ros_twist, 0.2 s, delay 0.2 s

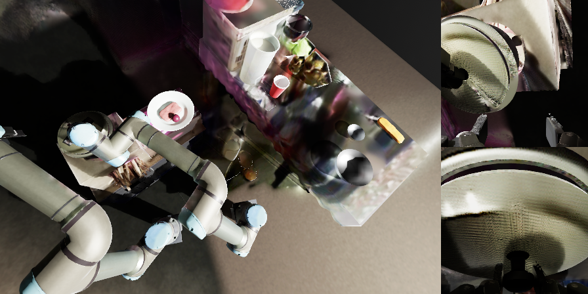R 502 518 423, 46 54 -71, -76 64 0, 35. L 447 671 519, 43 -19 -88, -24 92 -32, 65. Camera 75 16 1185, 32 -14 -94, -17 -98 9

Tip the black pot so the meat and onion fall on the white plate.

right_twist: {linear: {x: 0.000, y: 0.000, z: -0.018}, angular: {x: 0.00, y: 0.00, z: 0.00}}
right_gripper: {position: 0.000}
left_twist: {linear: {x: 0.000, y: 0.000, z: 0.000}, angular: {x: 0.00, y: 0.00, z: 0.00}}
left_gripper: {position: 0.066}
